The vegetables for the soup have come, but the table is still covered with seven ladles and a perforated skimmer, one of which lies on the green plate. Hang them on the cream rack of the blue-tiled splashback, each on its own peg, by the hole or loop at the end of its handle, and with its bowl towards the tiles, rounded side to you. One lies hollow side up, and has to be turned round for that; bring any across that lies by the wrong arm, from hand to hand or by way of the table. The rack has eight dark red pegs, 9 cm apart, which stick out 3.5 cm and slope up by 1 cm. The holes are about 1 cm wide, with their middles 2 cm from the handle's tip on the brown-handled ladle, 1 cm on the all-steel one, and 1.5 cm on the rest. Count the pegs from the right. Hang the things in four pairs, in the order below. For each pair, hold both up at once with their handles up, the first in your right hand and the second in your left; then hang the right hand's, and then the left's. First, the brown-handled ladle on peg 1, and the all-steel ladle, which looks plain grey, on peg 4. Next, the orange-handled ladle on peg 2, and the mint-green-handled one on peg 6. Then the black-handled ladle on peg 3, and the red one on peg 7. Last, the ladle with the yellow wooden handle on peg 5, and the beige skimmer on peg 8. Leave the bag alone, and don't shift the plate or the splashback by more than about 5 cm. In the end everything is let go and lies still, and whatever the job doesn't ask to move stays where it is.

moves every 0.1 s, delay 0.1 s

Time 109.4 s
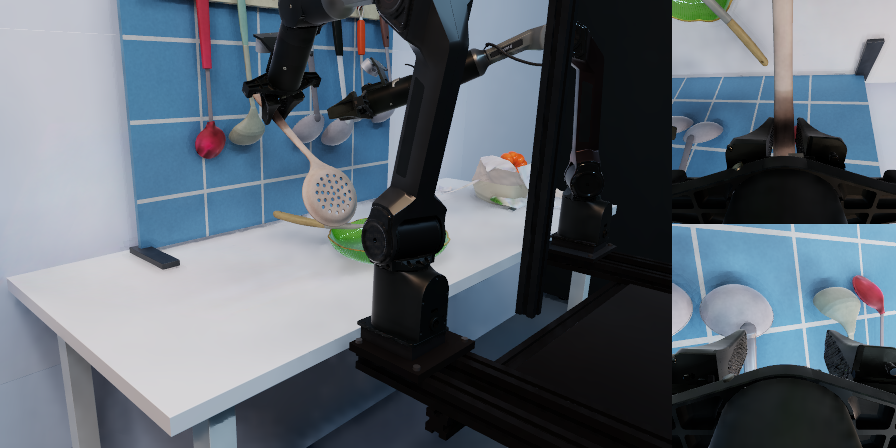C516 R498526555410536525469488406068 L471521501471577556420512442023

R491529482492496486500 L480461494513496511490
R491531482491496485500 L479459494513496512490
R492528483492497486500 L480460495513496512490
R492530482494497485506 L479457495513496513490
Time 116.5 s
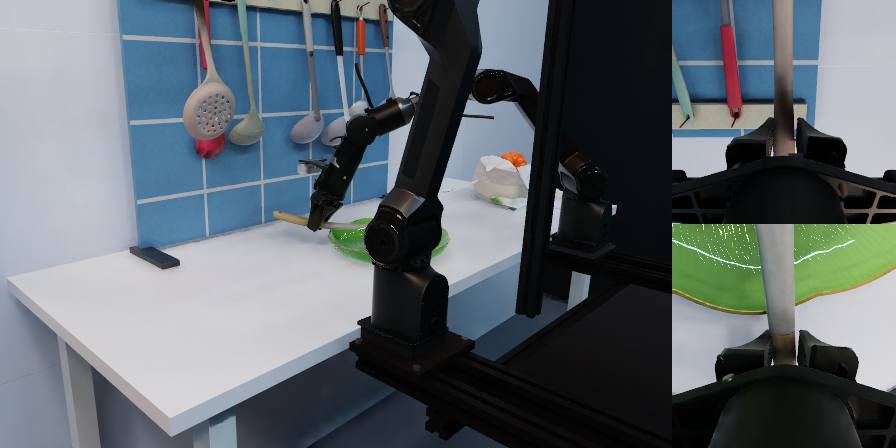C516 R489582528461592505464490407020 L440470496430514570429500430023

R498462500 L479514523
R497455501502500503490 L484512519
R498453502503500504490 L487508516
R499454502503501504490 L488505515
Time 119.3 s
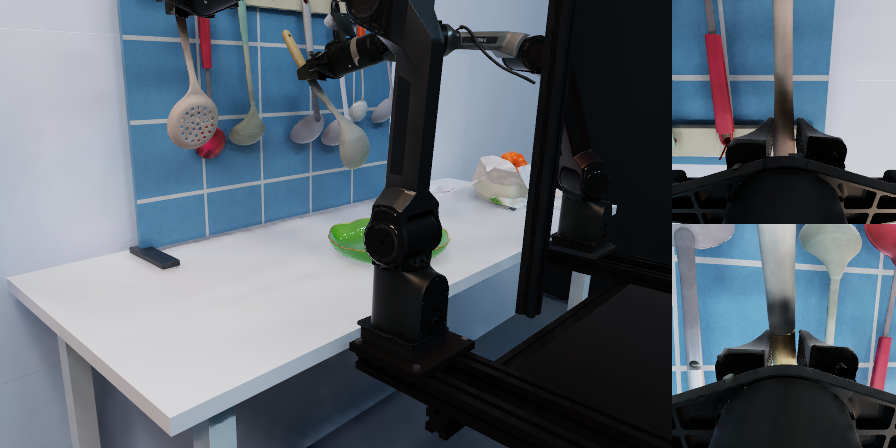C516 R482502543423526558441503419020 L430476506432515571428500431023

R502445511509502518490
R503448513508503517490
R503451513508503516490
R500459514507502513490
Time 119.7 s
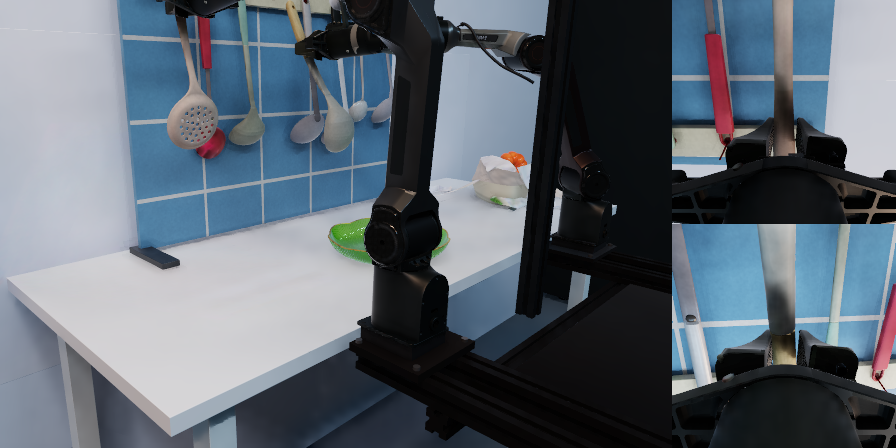C516 R480489545420509560440499420020 L430476506432515571428500431023

R497469514506502510490
R496476514505502508490
R499482511504502506490
R499485510503501505490
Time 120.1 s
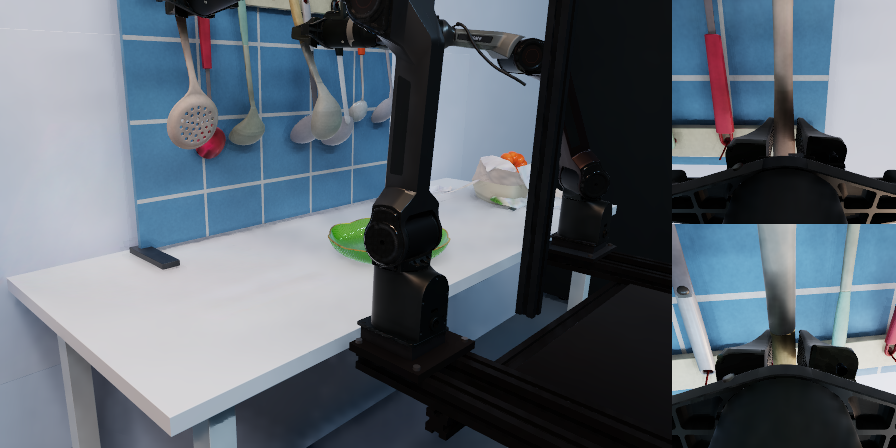C516 R478483548420499560440496420020 L430476506432515571428500431023

R499487510502501504490
R498488511502501503490
R498488511502502503490
R500488509502502503490
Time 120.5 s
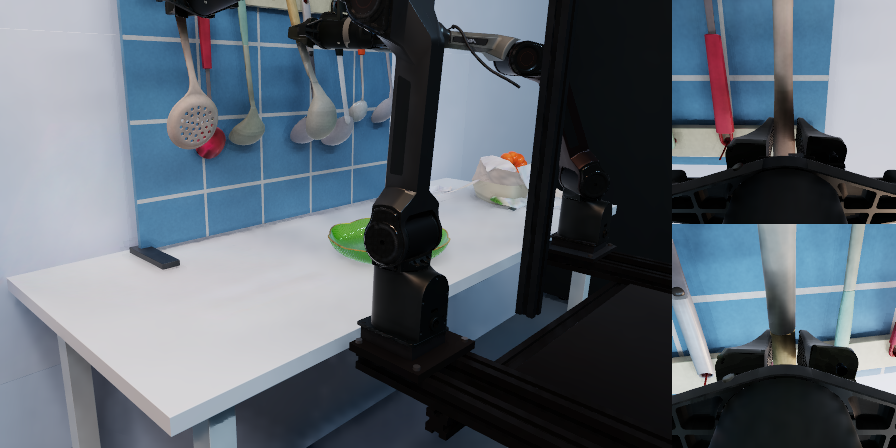C516 R476483550420497560440496420020 L430476506432515571428500431023

R501489508502502502490
R501490508502501502490
R502489508502501502490
R503489507502501502490
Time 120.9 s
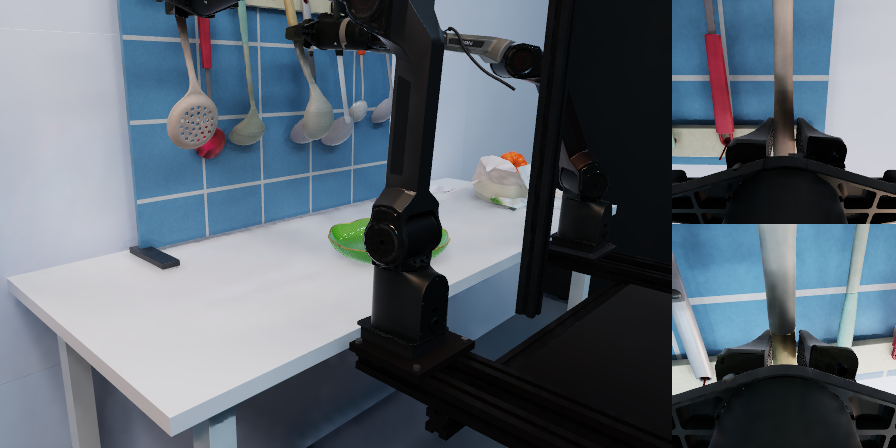C516 R475483551420497560440496420020 L430476506432515571428500431023

R504488505502502502490
R505487505502502502490
R505487505502502502490
R505488505501502502490
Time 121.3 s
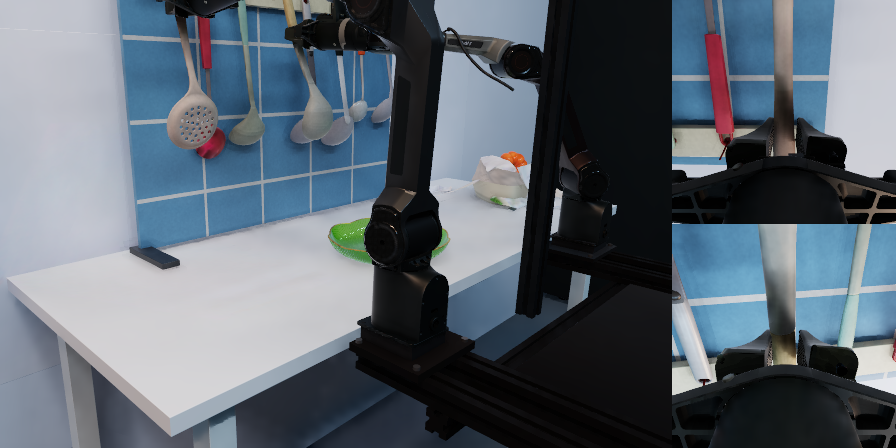C516 R475483551420497560440496420020 L430476506432515571428500431023

R505490504
R504493504
R503496502
R502497502
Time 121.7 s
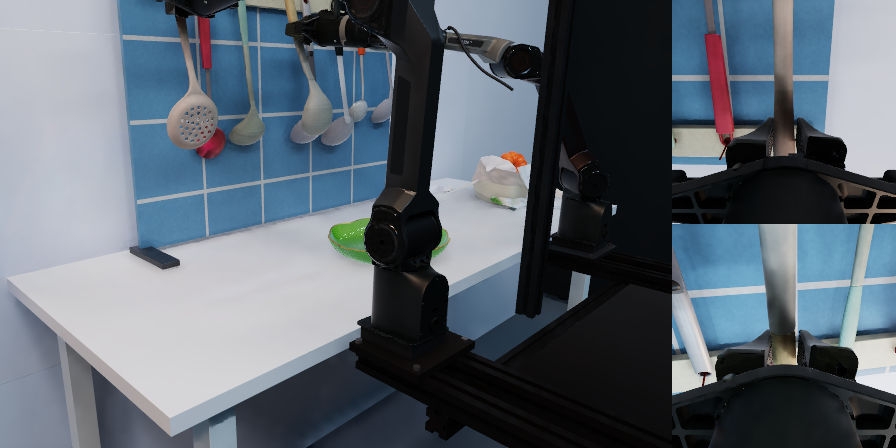C516 R475481551420495560440496420020 L430476506432515571428500431023

R502497501
R502498501
R501499500
hold
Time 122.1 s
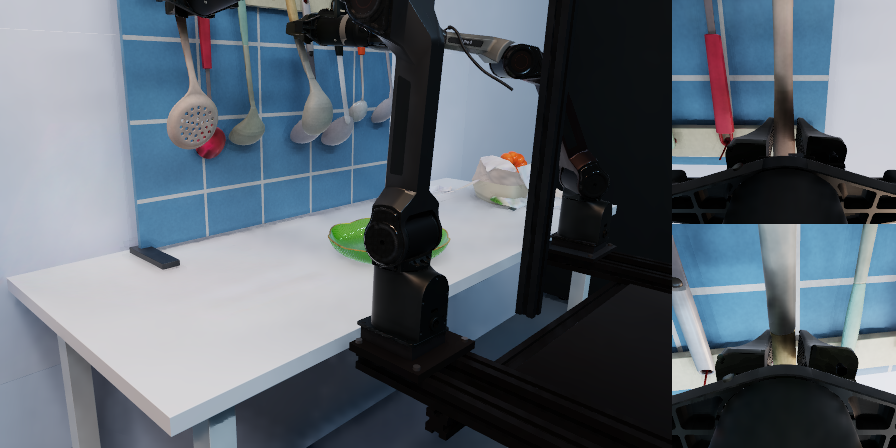C516 R476481552421495561439496421020 L430476506432515571428500431023

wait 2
R500500501
R499501502
R497501504
R495502506
R493503506
R491507506
R489509504
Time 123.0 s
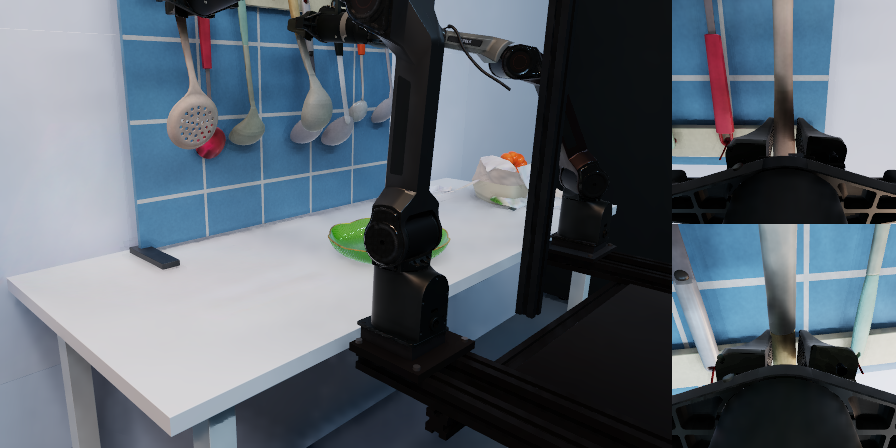C516 R476479555422494562438495422020 L430476506432515571428500431023

R488510503
R488509504
R487509505
R486511507
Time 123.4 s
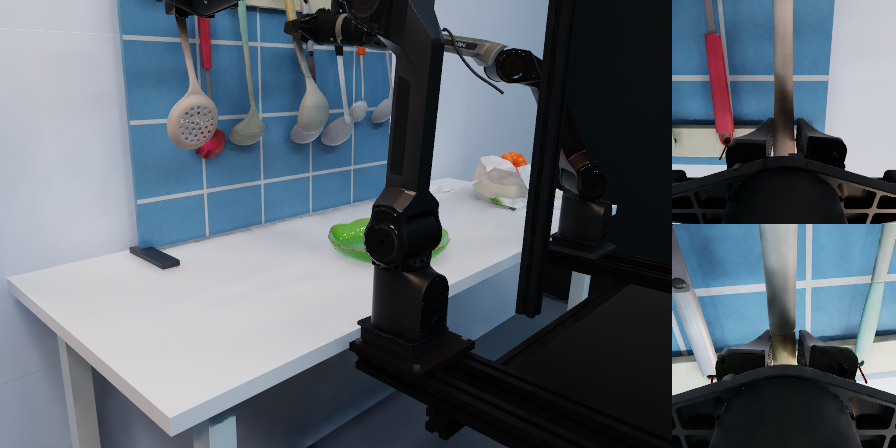C516 R474480556422494562438495422020 L430476506432515571428500431023

R486513507
R489515505501498497490
R491516502501498496490
R493516501500499496490
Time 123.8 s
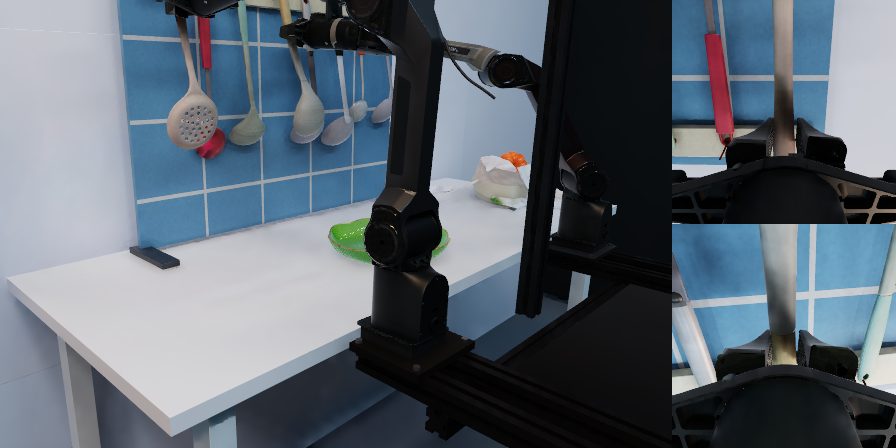C516 R471482559422495562438496422020 L430476506432515571428500431023

R493518500500499495490
R494520499500499495490
R494521499500499495490
R494519499500499495490
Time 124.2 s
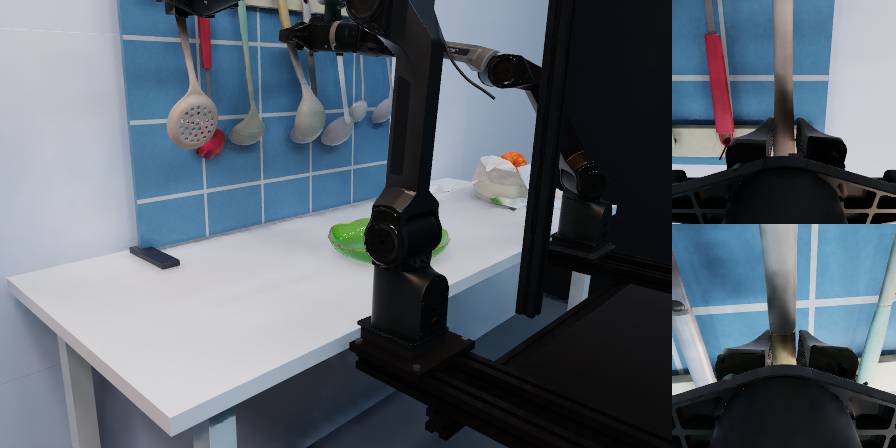C516 R471484559422496562438497421020 L430476506432515571428500431023

R495516499500499496490
R495515499500499496490
R495516499500499497490
R495516499500499497490
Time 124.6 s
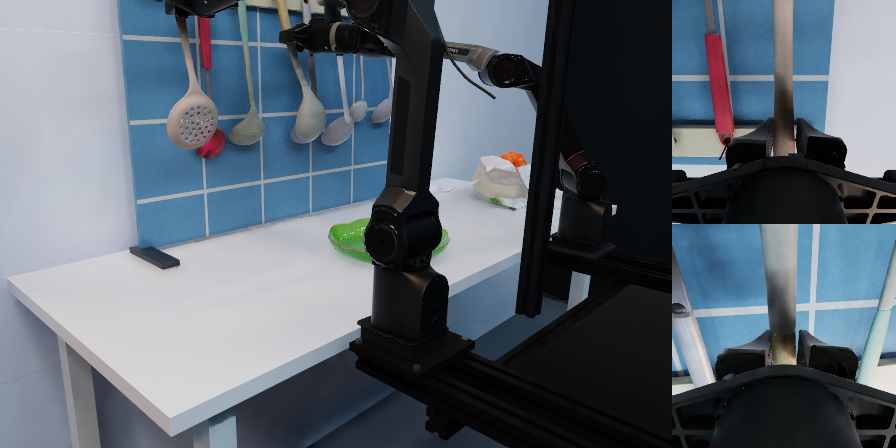C516 R471485559421497562438498421020 L430476506432515571428500431023

R495516498499499497490
R495515498499499497490
R495514498499499497490
R495513498
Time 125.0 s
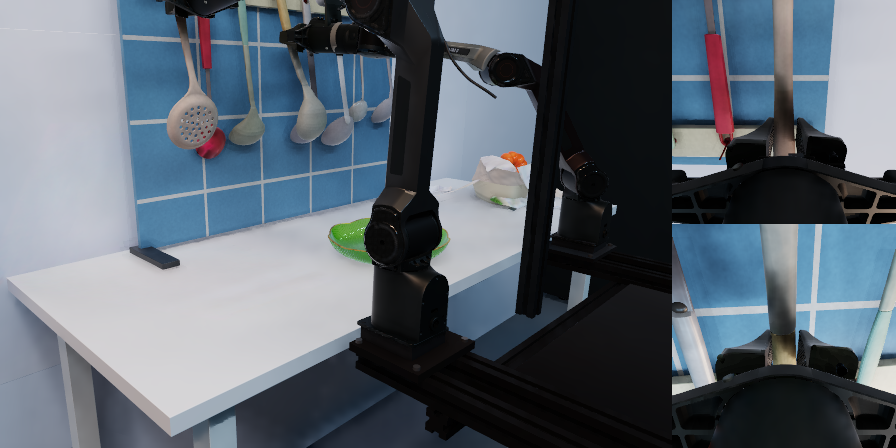C516 R471485560421496561439499421020 L430476506432515571428500431023

R496513499
R496512499
R496512500
R496511499
R496511499
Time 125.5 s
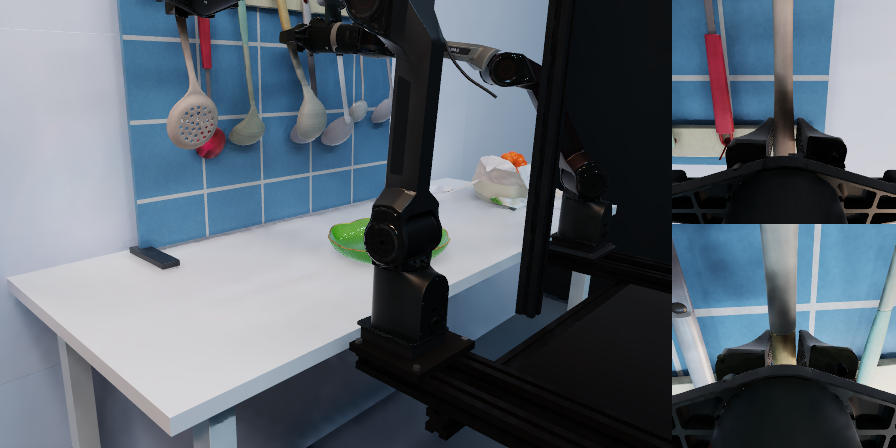C516 R471485559421496561439499421020 L430476506432515571428500431023

R496510499
R496510499
R496510499
R496509499
R497509500
R497509500
R497509499
R497509500
R497509500
R497509500
R497509500
R497509500
R497509500
R497501499500500501490
R497493500500500503490
R497493500500500503528
R498494500500500502528
R500492500501500502521
R506477500502500504500
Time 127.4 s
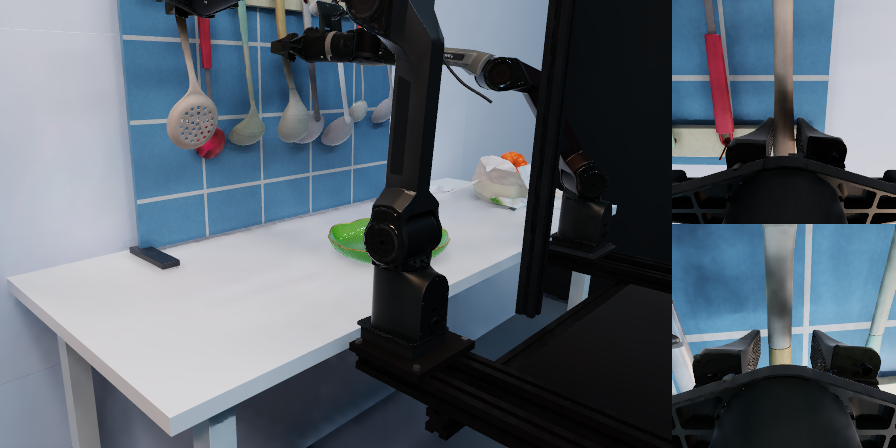C516 R468492559421501561439498421044 L430476506432515571428500431023

R510466500503501506500
R511463500503501507500
R510466500503501507500
R512472496502500505500 L499500501
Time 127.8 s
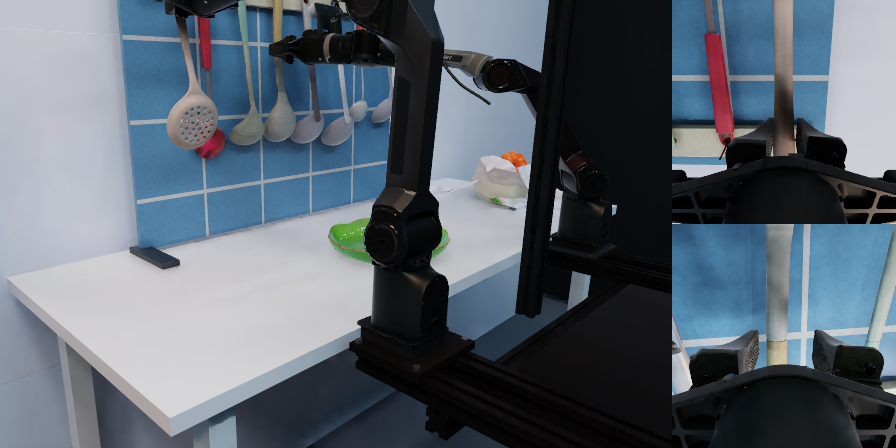C516 R468490559421500561439498421046 L430476506432515571428500431023

R512481491502500503500 L498501502
R515489485 L496502504
R517496481 L494502506
R515499483 L493501507
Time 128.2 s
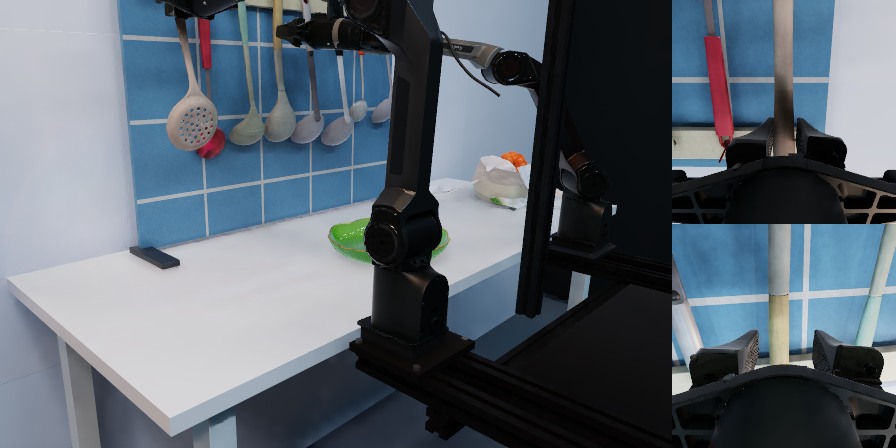C516 R473482556421495560440498420046 L429477507432516571428500431023

R512499488 L493499507
R506501494 L494499506
R503503498 L494499506
R501504501 L493499507
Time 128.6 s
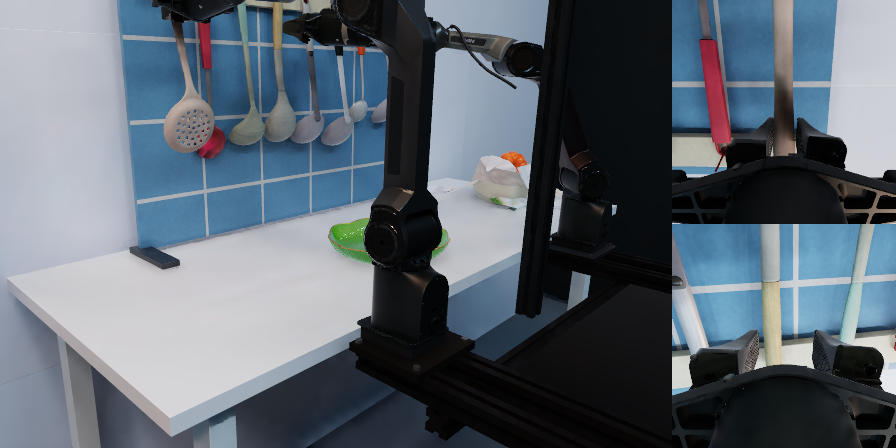C516 R476481551420495560440497420046 L427478509432516571428500431023

R500504501 L492500508
R500503501 L491501509
R500503501 L491502509
R500503501 L493505507501500499490
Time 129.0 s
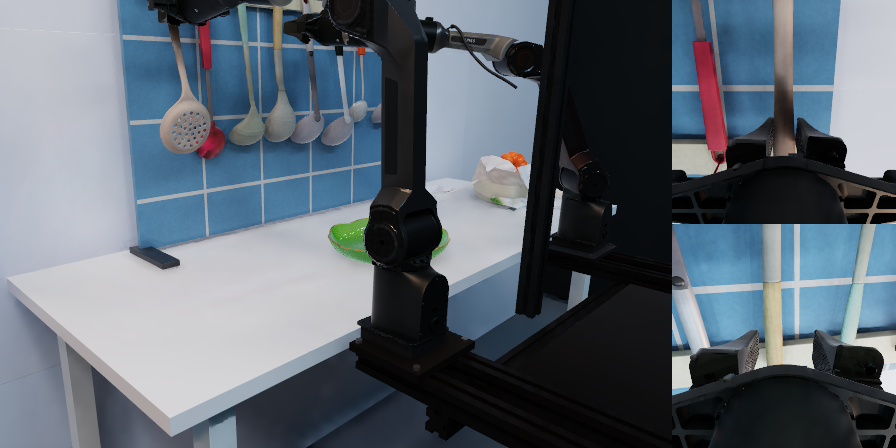C516 R476481551420495560440497420046 L425479511432516571428500431023

R500502501 L495506504
L497507503500500499490
L498509503499500498490
L498509502
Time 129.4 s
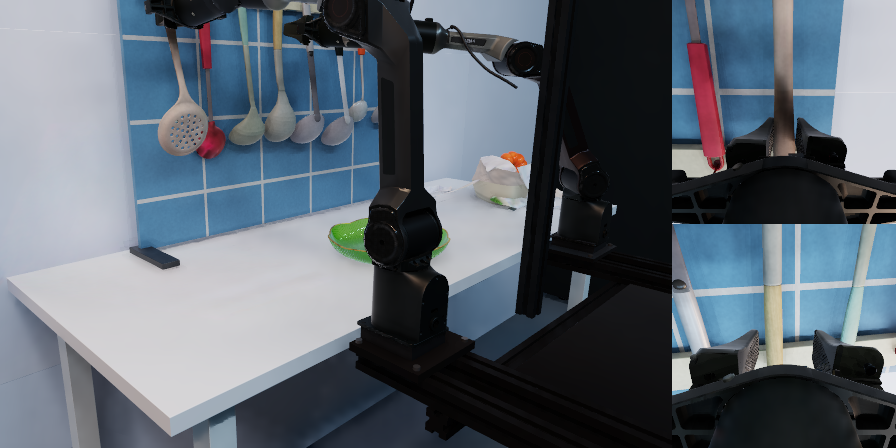C516 R476482551420495560440497420046 L423480513432516571428500431023

L499512502498500498490
L499515502497500497490
L499516502497500497490
L499515502497501497490
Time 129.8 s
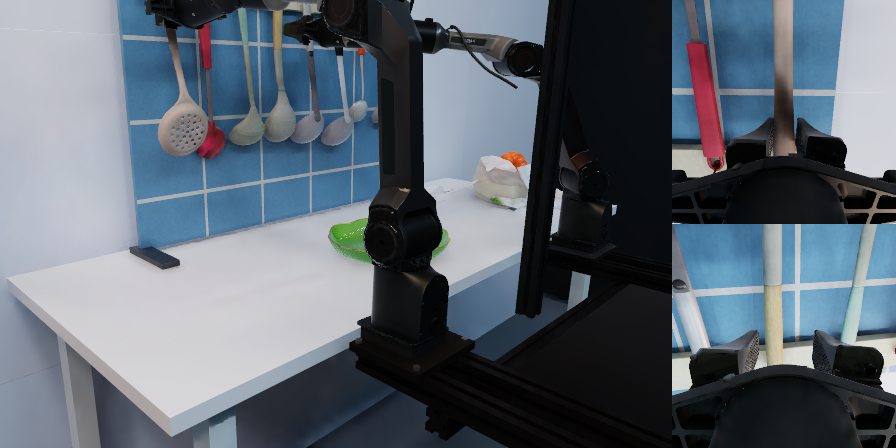C516 R476482551420495560440497420046 L423480513431515571428501430023

L499515501497501497490
L499516501497501497490
L499516501497501497490
L499515501497500497490
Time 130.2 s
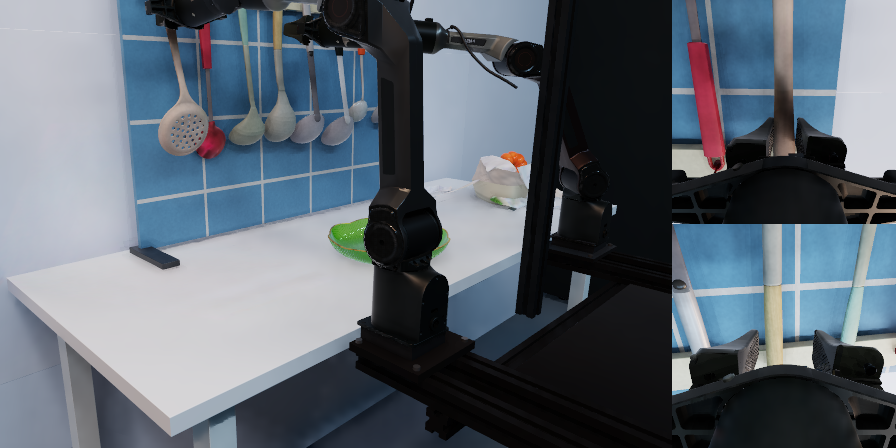C516 R476482551420495560440497420046 L423480513432515571428501431023

L500515502497501496490
L500514501497501497490
L500514501497501497490
L500513501497500497490
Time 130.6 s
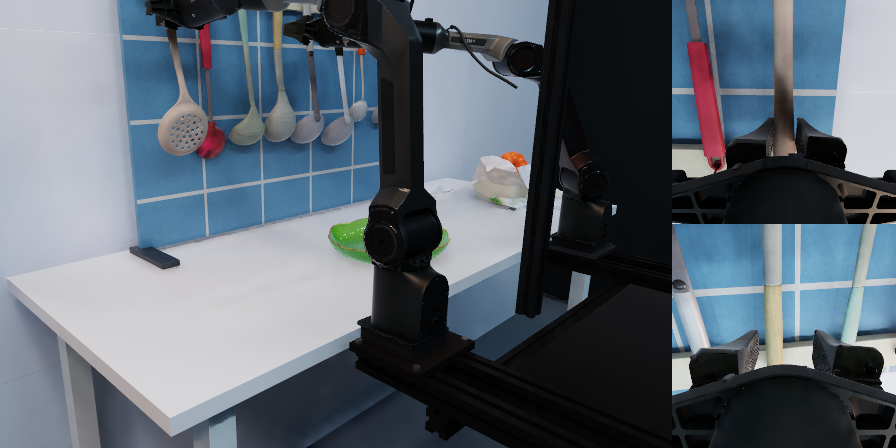C516 R476482551420495560440497420046 L423480513432515571428501431023

L500513501497500497490
L500511501498500497490
L500510501498501497490
L500511501498501497490
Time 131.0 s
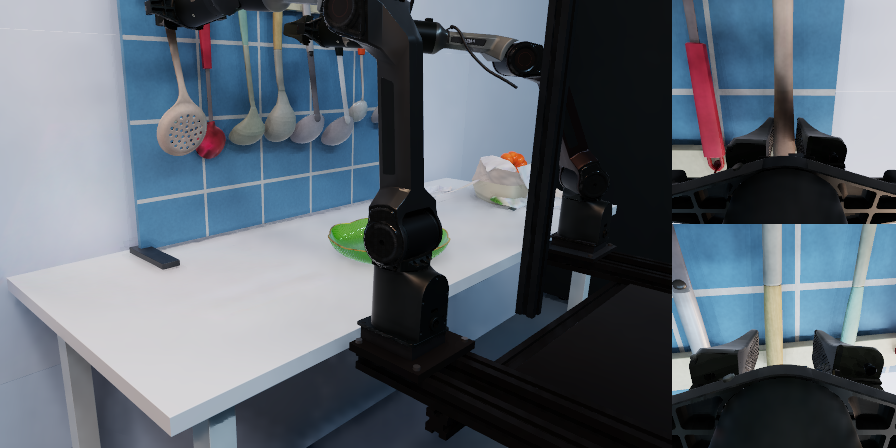C516 R476482551420495560440497420046 L423480513431514571428500430023

L500510501498501497490
L500510501498500497490
L500510501498500497490
L500510501498500497490
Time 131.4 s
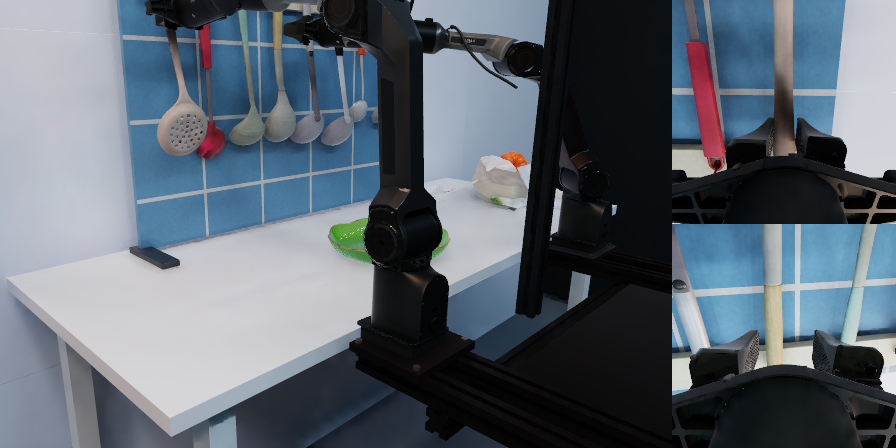C516 R476482551420495560440497420046 L423480513431514571428501431023

L500510501498501497490
L500510501498501497490
L500510501497501498490
L500510501497501497490
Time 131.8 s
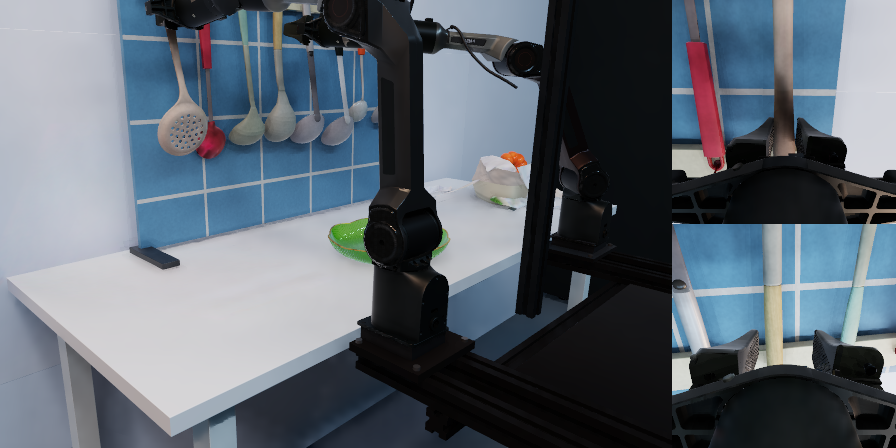C516 R476482551420495560440497420046 L423480513431514571428501430023

L500510501497501498490
L500501501499501499490
L499492500500500501490
L499493500500500500525
L500493501501500500525
L499492501501500502520
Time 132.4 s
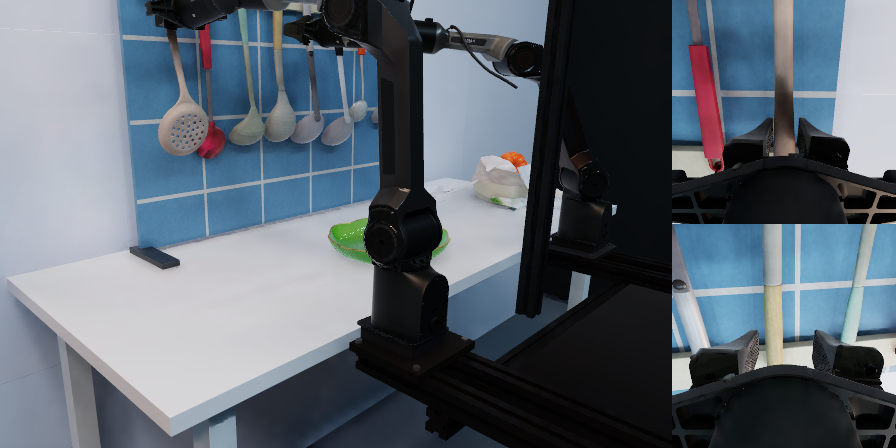C516 R476482551420495560440497420046 L424483513433519571427501431035

L498478499505499505500
L499469497507499507500
L500467497508499508500
L499469497507498507500
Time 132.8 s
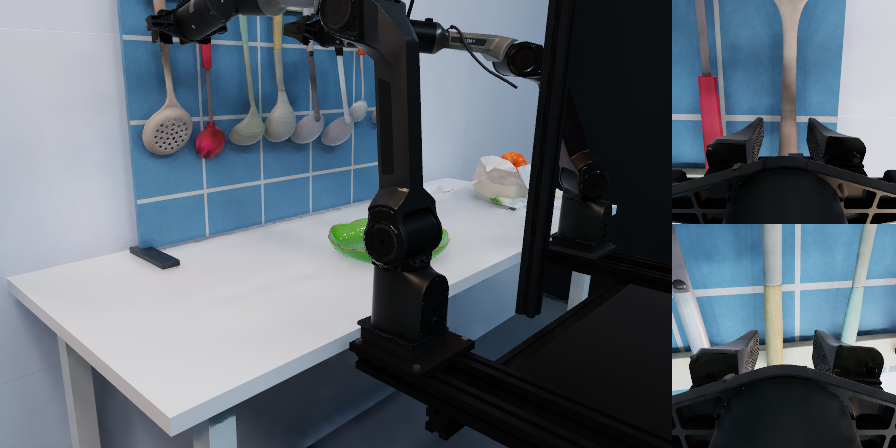C516 R476482551420495560440497420046 L423487514434524571427501432046

L502471493506498506500
L506478489504498504500
L515484482502499503500
L519490478
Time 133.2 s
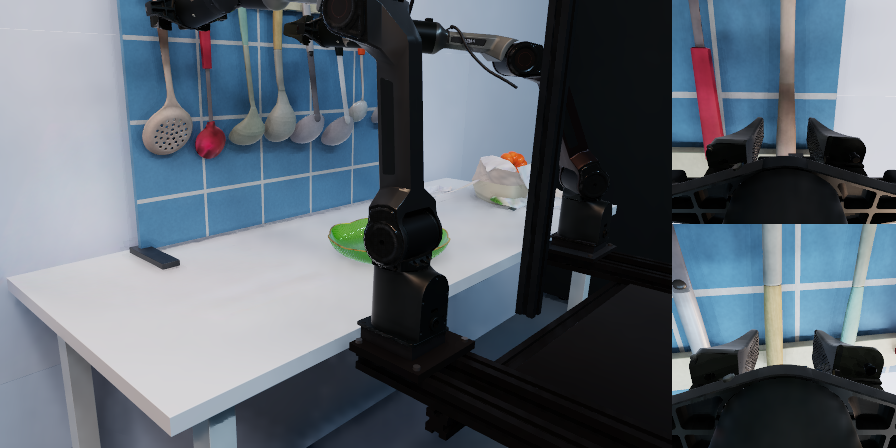C516 R476482551420495560440497420046 L424480512432517571428500431046

L517496481
L515500484
L513502486
L511504487
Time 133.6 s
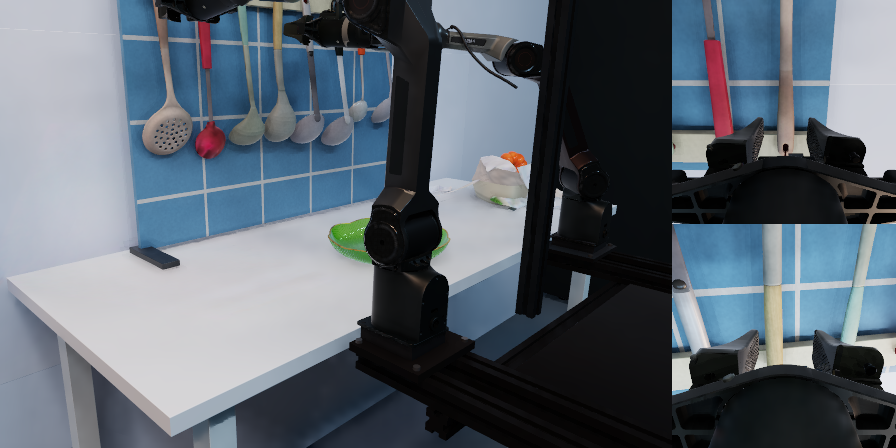C516 R476482551420495560440497420046 L430478507432516571428500431046

L510503489
L508502490
L507502492
L506503492
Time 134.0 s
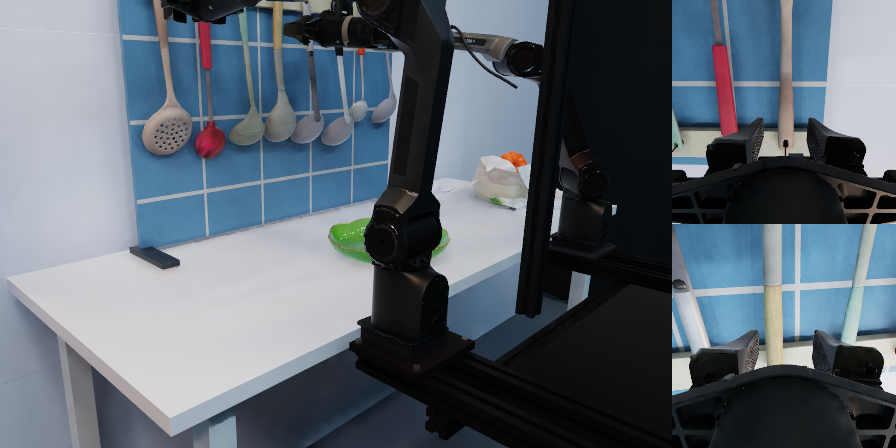C516 R476482551420495560440497420046 L433478504432516571428500431046

L506504493
L506505492
L505504494
L503503496
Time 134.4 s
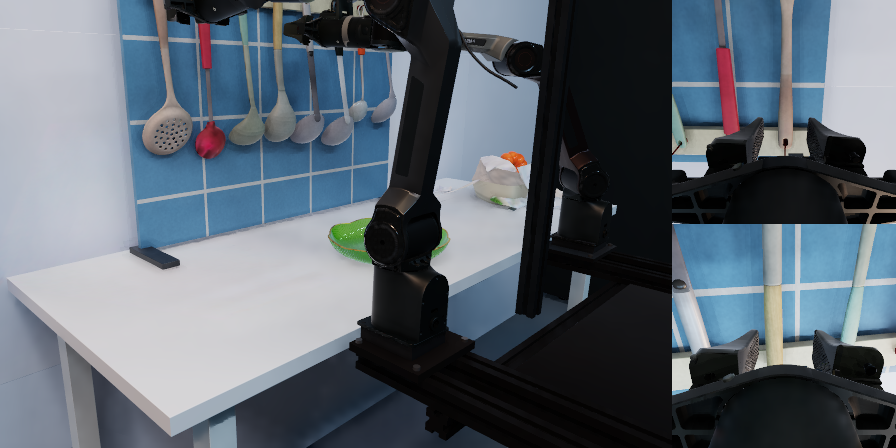C516 R476482551420495560440497420046 L434479502432516571428500431046

L502501497
L501502498
L501502498
L501502498
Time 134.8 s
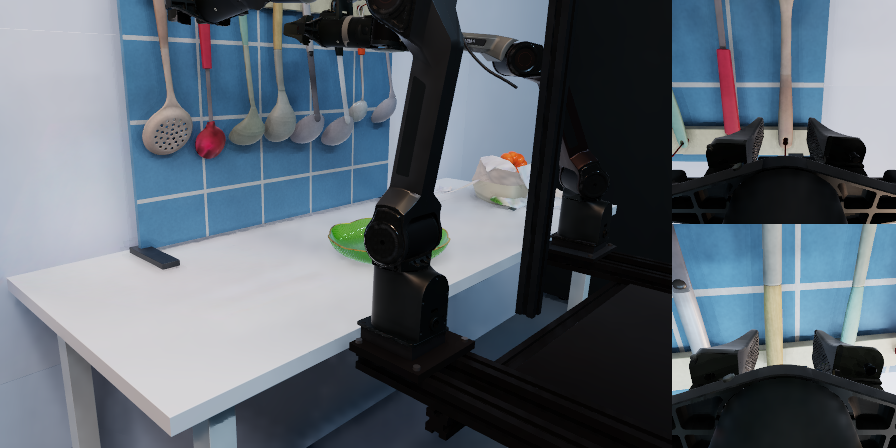C516 R476482551420495560440497420046 L435479501432515571428500431046

L501501498
hold
hold
hold
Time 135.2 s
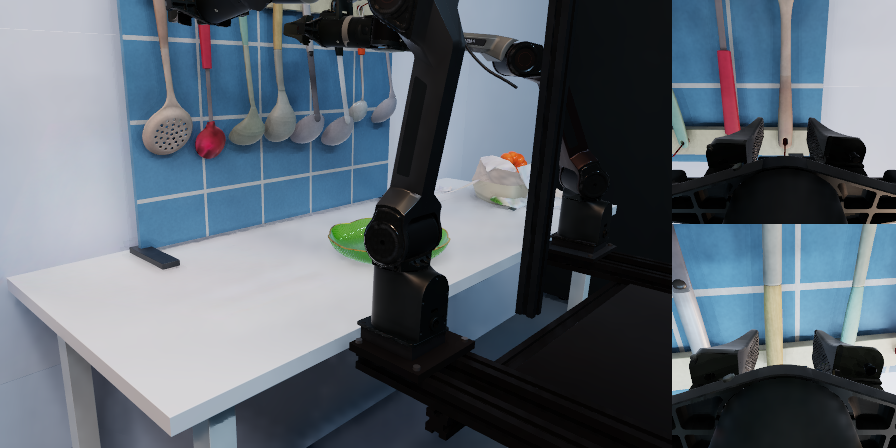C516 R476482551420495560440497420046 L435479501432515571428500431046

hold
hold
hold
hold
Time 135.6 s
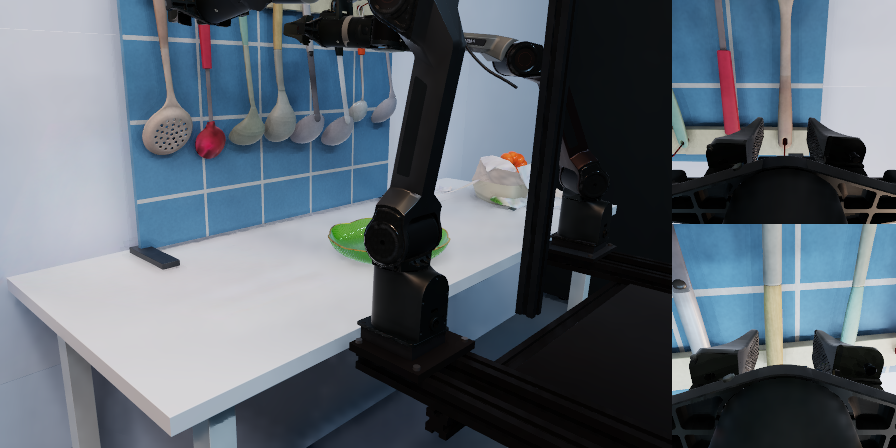C516 R476482551420495560440497420046 L435480501432515571428500431046

hold
hold
hold
hold
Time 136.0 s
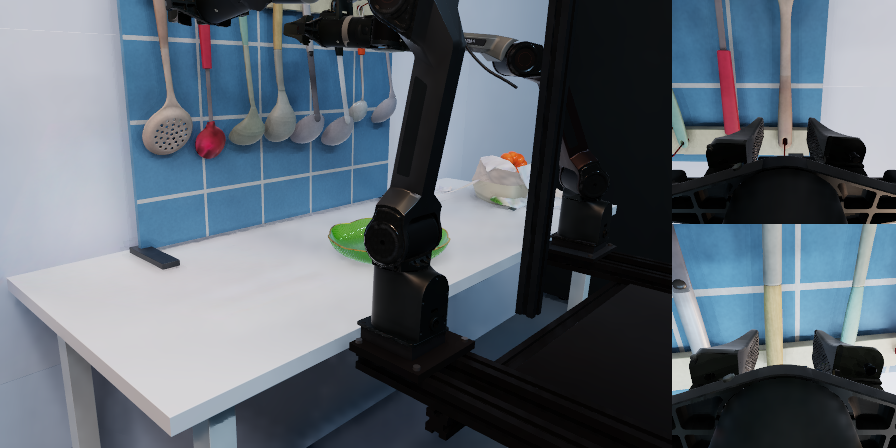C516 R476482551420495560440497420046 L435480501432515571428500431046

hold
hold
hold
hold
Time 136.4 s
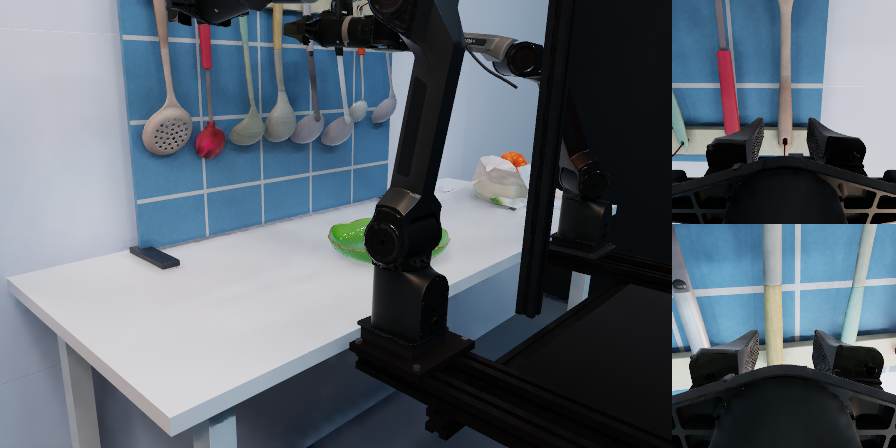C516 R476482551420495560440497420046 L435480501432515571428500431046

done
